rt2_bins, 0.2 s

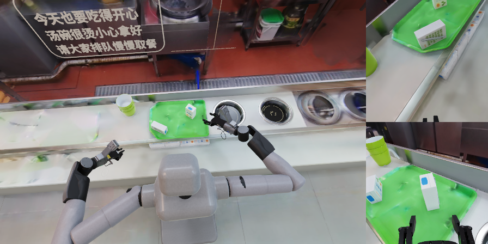R 454 -194 240, 68 62 -39, 63 -77 -14, 62. L 305 360 204, 53 -45 -72, -79 -56 -23, 10. Camera -118 5 1322, 46 -3 -89, -10 -99 -2

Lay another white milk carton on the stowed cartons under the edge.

0 146 143 116 110 128 143 31 126 156 147 98 145 136 218
